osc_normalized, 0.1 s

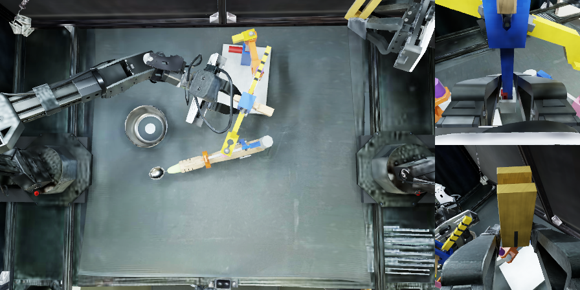R 252 -230 371, 44 87 -23, 77 -50 -40, 24. L 136 -47 206, -32 -87 -39, -92 38 -10, 11. Camera 1 -7 855, 8 2 -100, 0 -100 -2

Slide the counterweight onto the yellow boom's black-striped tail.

[-0.010, 0.012, 0.038, 0.096, 0.066, -0.005, 1.00, 0.000, 0.000, 0.000, 0.000, 0.000, 0.000, 1.00]
